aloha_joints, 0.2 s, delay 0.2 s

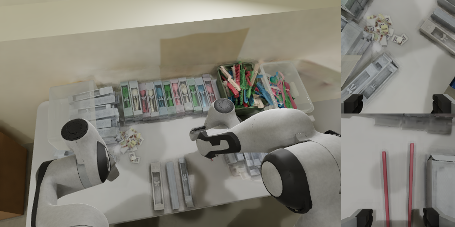R joints 6 25 9 -134 -11 158 53, 493 -160 58, 1 0 -100, 28 -96 1, 57. L joints 32 -38 -45 -167 -36 132 110, 317 269 213, 1 0 -100, -71 -70 0, 77. Camera 71 30 1062, 47 -1 -88, 3 -100 2
[0.558, -0.671, -0.790, -2.909, -0.632, 2.295, 1.918, 0.99, 0.112, 0.441, 0.152, -2.331, -0.186, 2.765, 0.924, 0.72]

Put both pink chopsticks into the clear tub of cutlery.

[0.558, -0.671, -0.790, -2.909, -0.632, 2.295, 1.918, 1.00, 0.122, 0.465, 0.141, -2.334, -0.198, 2.792, 0.933, 0.72]
